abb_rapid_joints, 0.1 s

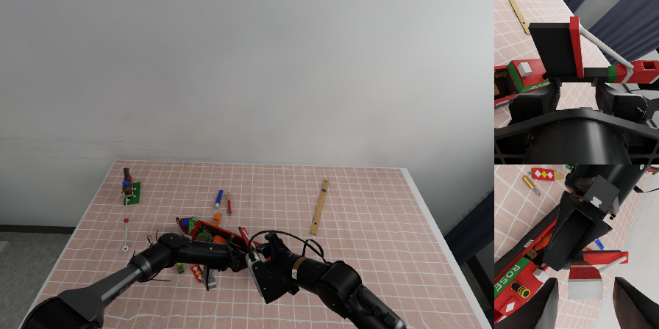R joints 42 65 -62 2 42 -88, 245 -67 283, 54 51 -67, 55 40 74, 40. L joints -24 95 -57 -89 51 -110, 279 -35 201, 13 -91 -39, -64 -37 67, 47. Camera -43 -37 890, 70 2 -71, 3 -100 0
T_ROB_R: MoveAbsJ [42.3,65.1,-61.9,2.0,41.6,-87.9], vmax, fine, tool0;
T_ROB_R: g_MoveTo 40.2;
T_ROB_L: MoveAbsJ [-24.4,94.5,-56.7,-88.6,50.9,-110.3], vmax, fine, tool0;
T_ROB_L: g_MoveTo 46.7;

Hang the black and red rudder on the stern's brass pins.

T_ROB_R: MoveAbsJ [42.3,66.4,-60.9,2.2,38.9,-88.5], vmax, fine, tool0;
T_ROB_R: g_MoveTo 40.6;
T_ROB_L: MoveAbsJ [-24.4,94.5,-56.7,-88.5,50.9,-110.3], vmax, fine, tool0;
T_ROB_L: g_MoveTo 2.4;
